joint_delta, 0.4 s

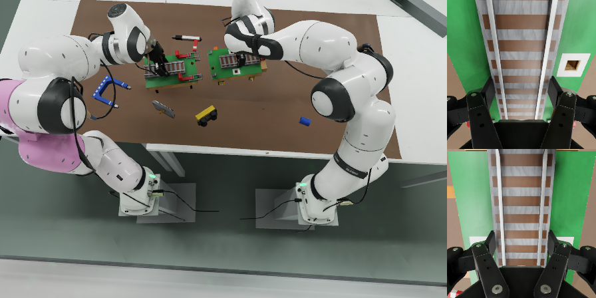R joints 29 23 7 -97 -2 121 115, 536 -20 84, 1 0 -100, -98 -22 -1, 67. L joints -45 -13 31 -143 -11 139 -104, 468 296 87, 6 -25 -97, 98 21 0, 66. Camera -195 18 1042, 30 1 -95, 5 -100 1

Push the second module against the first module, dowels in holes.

R516516503529499487518460 L500499500499500501500460
